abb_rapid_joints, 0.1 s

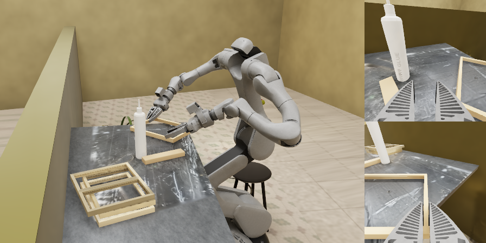R joints -148 -59 51 -107 55 1 38, 401 -408 28, 71 49 -51, 56 -83 -1, 13. L joints 84 58 20 -162 -69 40 47, 406 14 96, 76 -45 -46, -50 -86 1, 53. Camera 914 1629 780, -32 -88 -34, -94 34 0
T_ROB_R: MoveAbsJ [-148.1,-59.4,51.1,-106.9,55.0,1.3,37.6], vmax, fine, tool0;
T_ROB_R: g_MoveTo 12.8;
T_ROB_L: MoveAbsJ [84.0,58.3,19.7,-162.4,-68.6,40.1,46.8], vmax, fine, tool0;
T_ROB_L: g_MoveTo 52.9;

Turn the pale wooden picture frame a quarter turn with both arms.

T_ROB_R: MoveAbsJ [-146.1,-63.6,49.5,-104.2,54.5,3.3,41.4], vmax, fine, tool0;
T_ROB_R: g_MoveTo 0.0;
T_ROB_L: MoveAbsJ [72.1,50.5,25.0,-158.9,-75.1,50.3,49.4], vmax, fine, tool0;
T_ROB_L: g_MoveTo 53.1;
